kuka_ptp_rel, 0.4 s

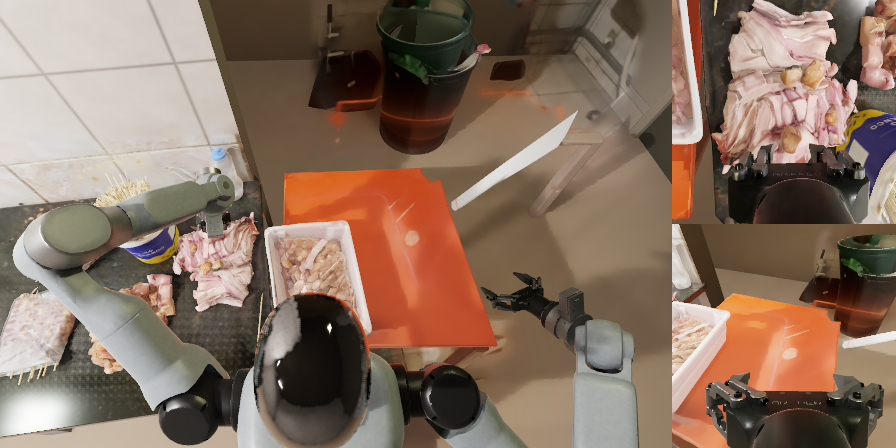R joints -143 47 111 121 55 -32 -50, 298 -459 237, 74 33 -59, 38 -92 -3, 102. L joints 110 56 -51 -102 6 -25 50, 511 329 165, 20 25 -95, -21 96 20, 46. Camera -91 -23 1201, 51 -1 -86, -3 -100 0

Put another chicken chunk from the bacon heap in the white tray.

L: PTP_REL {A1 1.26, A2 -0.07, A3 0.27, A4 0.50, A5 0.61, A6 0.87, A7 -0.70}
L: GRIP(46.2)
